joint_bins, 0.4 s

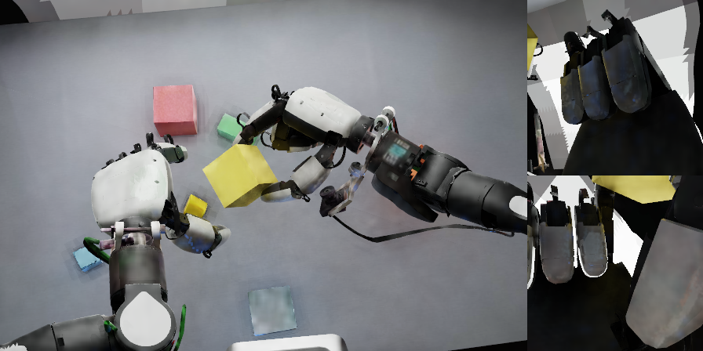R joints -42 -67 68 -5 39 -9, 399 5 142, -39 92 1, -92 -39 0, 56, tips 38 115 70, 42 32 77, 26 76 4, 40 74 -8, 53 73 -26. L joints 24 -58 24 91 79 -69, 368 86 165, 32 -81 -50, 93 37 0, 94, tips 30 -135 73, 31 -15 78, 20 -73 12, 33 -72 -2, 47 -71 -15. Camera 162 22 974, 26 -3 -96, -11 -99 0

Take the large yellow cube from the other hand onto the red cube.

128 128 128 127 128 128 99 128 128 128 128 128 128 128 128 128 128 128 128 128 128 128 126 103 138 126 142 130 255 128 128 128 128 128 128 128 128 128 128 128 128 128 128 128
